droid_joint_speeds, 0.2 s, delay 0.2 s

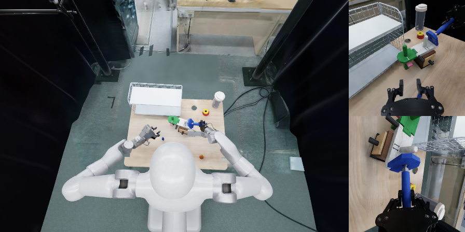R joints 7 51 -33 -118 -35 27 46, 427 -175 183, 59 26 -76, 77 11 63, 20. L joints 3 67 41 -113 -45 2 -4, 373 142 186, 62 -63 -47, -71 -70 0, 31. Camera -17 -4 1415, 38 2 -92, 3 -100 -1

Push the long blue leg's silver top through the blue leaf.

[0.03, -0.06, -0.05, 0.03, -0.05, 0.02, 0.00, 1.00, 0.00, 0.00, 0.00, 0.00, 0.00, 0.00, 0.00, 0.55]
